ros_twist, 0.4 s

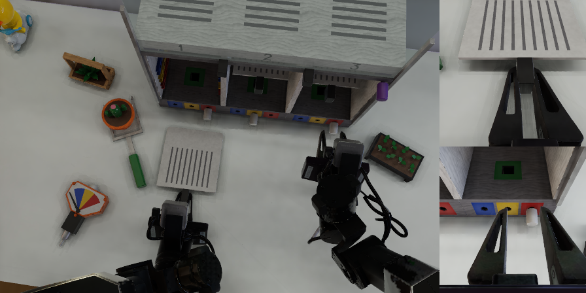R 397 -128 86, 93 5 -36, 5 -100 0, 31. L 250 128 16, 88 4 -47, 4 -100 0, 14. Camera 147 42 855, 25 4 -97, 16 -99 0

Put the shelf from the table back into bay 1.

right_twist: {linear: {x: 0.043, y: -0.016, z: -0.091}, angular: {x: 0.04, y: -0.07, z: 0.00}}
right_gripper: {position: 0.032}
left_twist: {linear: {x: 0.005, y: 0.013, z: 0.133}, angular: {x: 0.00, y: -0.10, z: 0.00}}
left_gripper: {position: 0.000}
